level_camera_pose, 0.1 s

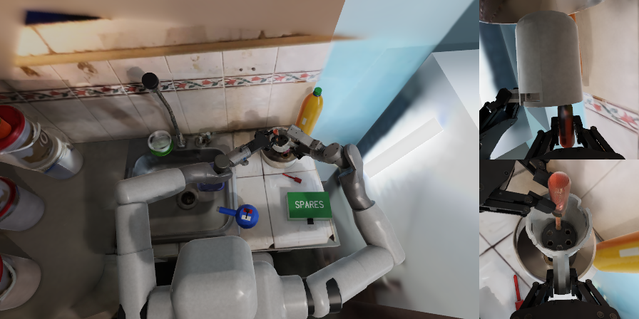R 210 882 500, -35 74 57, 55 -34 77, 20. L 122 848 535, 80 12 59, -58 -12 80, 20. Camera 1238, -2 89 45, 100 2 0
R553721375465574557555466577020 L531712384580512559442488580020

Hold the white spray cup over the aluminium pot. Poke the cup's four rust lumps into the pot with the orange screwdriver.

R553721375465574557554466577000 L530709383579512560441489580000
